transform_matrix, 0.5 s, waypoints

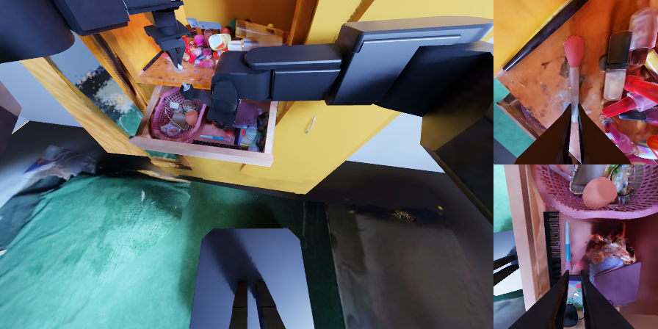R 543 102 -63, 23 25 -94, 97 -18 19, 18. L 743 258 14, 12 16 -98, 70 -71 -3, 9. Base. Camera 217 26 247, 50 0 -87, 0 -100 0
right matrix: 0.120 0.966 0.230 0.543 0.951 -0.178 0.254 0.102 0.286 0.188 -0.939 -0.063; gripper: 0.018
left matrix: 0.702 0.703 0.117 0.743 0.685 -0.711 0.161 0.258 0.197 -0.033 -0.980 0.014; gripper: 0.009
base: 0.000 0.000 0.000

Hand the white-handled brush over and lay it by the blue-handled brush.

right matrix: 0.119 0.966 0.231 0.542 0.952 -0.177 0.251 0.100 0.283 0.190 -0.940 -0.052
left matrix: 0.702 0.703 0.113 0.743 0.684 -0.710 0.164 0.258 0.196 -0.038 -0.980 0.014; gripper: 0.000
base: 0.000 0.000 0.001
